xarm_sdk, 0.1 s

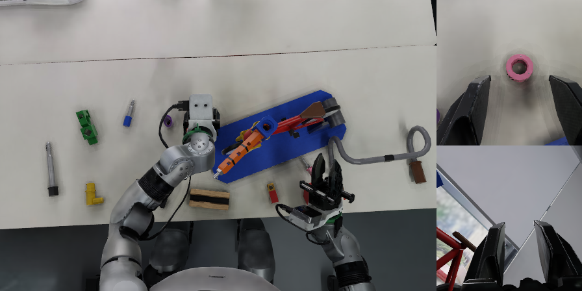R 249 -195 200, 72 15 67, -44 -65 62, 23. L 383 45 17, 70 2 -71, 3 -100 -1, 48. Camera 176 -7 862, 15 2 -99, 3 -100 -1
right.set_servo_cartesian([248.8, -195.0, 200.1, 42.7, -23.9, 125.7])
right.set_gripper_position(246)
left.set_servo_cartesian([383.0, 45.4, 17.5, -179.5, -44.7, 1.1])
left.set_gripper_position(502)

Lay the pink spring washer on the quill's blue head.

right.set_servo_cartesian([248.6, -194.8, 200.3, 42.6, -23.9, 125.8])
right.set_gripper_position(251)
left.set_servo_cartesian([391.1, 46.5, 13.2, -179.4, -45.1, 1.2])
left.set_gripper_position(503)
